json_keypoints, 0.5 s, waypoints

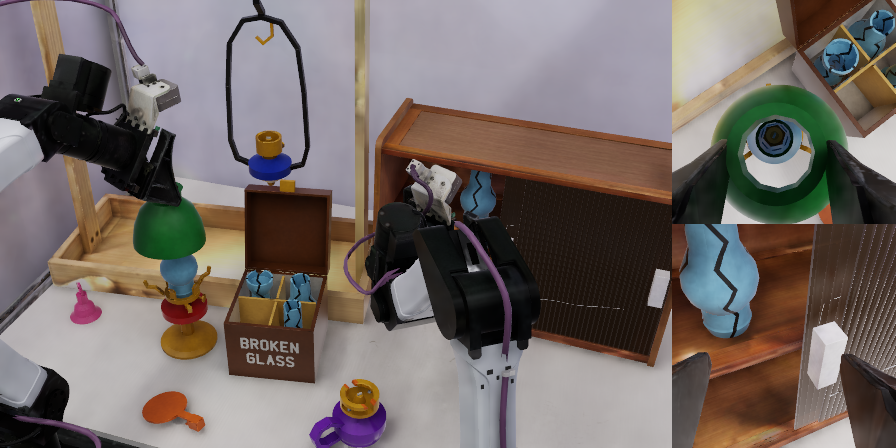R 453 -185 217, 89 -46 8, -46 -89 1, 75. L 299 238 301, 71 -39 -59, -46 -89 4, 52. Camera -545 -301 884, 79 26 -55, 31 -95 0
{"right": {"points": [347.1, -130.2, 207.5, 475.1, -143.2, 216.7, 431.5, -227.3, 217.7]}, "left": {"points": [213.8, 284.6, 371.2, 282.4, 206.1, 301.9, 315.1, 269.6, 299.2]}}

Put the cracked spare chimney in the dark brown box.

{"right": {"points": [347.0, -130.2, 207.5, 474.9, -143.5, 216.4, 431.6, -226.9, 217.7]}, "left": {"points": [214.1, 285.4, 334.5, 290.8, 211.9, 271.5, 318.0, 263.5, 271.4]}}
